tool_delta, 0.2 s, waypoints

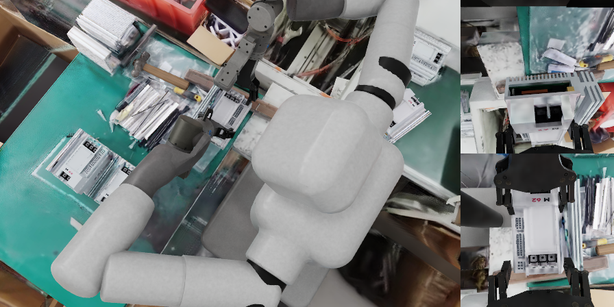R 15 1071 410, -25 88 -40, -85 0 53, 71. L -32 1102 337, 24 89 38, -85 1 53, 67. Camera 1414, 0 97 23, 100 0 0

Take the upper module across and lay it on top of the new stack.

R509501505500501499501 L500501500500500500459
